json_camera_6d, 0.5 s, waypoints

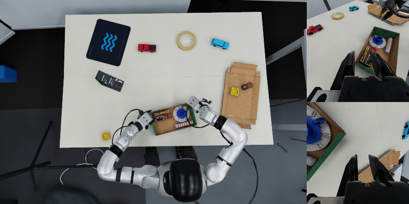R 265 1 1144, 12 -33 94, 47 -81 -35, 26. L -4 65 1103, 64 -50 58, 66 75 -9, 36. Camera 1222, 0 -11 -99
{"right": {"position": [0.265, 0.001, 1.144], "rotation": [-0.877, -0.477, -0.058, 0.466, -0.814, -0.347], "gripper": 0.026}, "left": {"position": [-0.004, 0.065, 1.103], "rotation": [0.391, -0.439, -0.809, 0.658, 0.748, -0.087], "gripper": 0.036}}

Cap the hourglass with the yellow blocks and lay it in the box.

{"right": {"position": [0.321, -0.024, 1.157], "rotation": [-0.558, -0.821, -0.120, 0.679, -0.368, -0.636], "gripper": 0.026}, "left": {"position": [-0.004, 0.065, 1.103], "rotation": [0.392, -0.437, -0.809, 0.658, 0.748, -0.086], "gripper": 0.035}}
